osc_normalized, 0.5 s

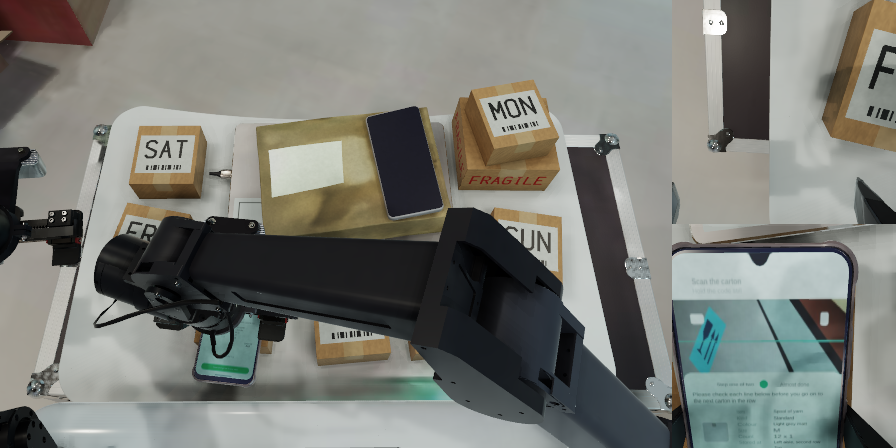R 180 125 61, 17 -2 -98, -11 -99 0, 74. L 236 354 119, 18 2 -98, 9 -100 0, 88. Camera 3 -1 704, 42 0 -91, 0 -100 0

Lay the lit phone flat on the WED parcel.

[0.003, -0.199, 0.349, 0.009, 0.002, 0.042, -0.37, 0.000, 0.000, 0.000, 0.000, 0.000, 0.000, -1.00]
